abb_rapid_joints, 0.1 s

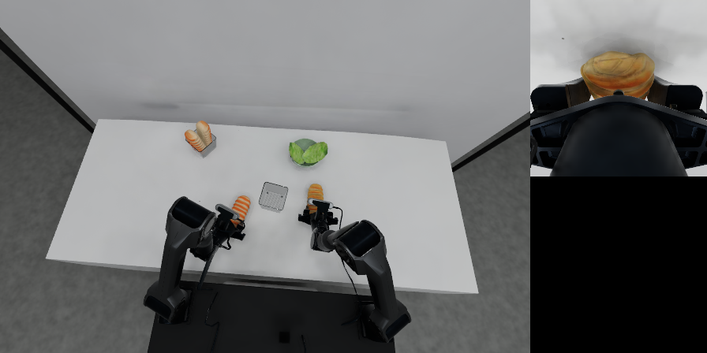R joints 33 132 -42 44 -40 -6, 358 -147 19, 69 -3 -72, 2 100 -2, 62. L joints -24 132 -21 1 -61 1, 297 165 22, 64 -31 -70, 42 91 -1, 52. Camera 51 44 1047, 39 2 -92, 7 -100 1
T_ROB_R: MoveAbsJ [33.1,132.1,-42.3,43.5,-40.0,-5.6], vmax, fine, tool0;
T_ROB_R: g_MoveTo 61.6;
T_ROB_L: MoveAbsJ [-24.1,132.1,-20.8,0.5,-61.5,1.4], vmax, fine, tool0;
T_ROB_L: g_MoveTo 52.3;

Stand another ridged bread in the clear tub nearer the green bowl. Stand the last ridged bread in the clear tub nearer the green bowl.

T_ROB_R: MoveAbsJ [33.1,129.2,-42.2,45.6,-38.8,-7.8], vmax, fine, tool0;
T_ROB_R: g_MoveTo 51.4;
T_ROB_L: MoveAbsJ [-24.1,128.0,-19.8,1.0,-58.1,1.4], vmax, fine, tool0;
T_ROB_L: g_MoveTo 39.0;
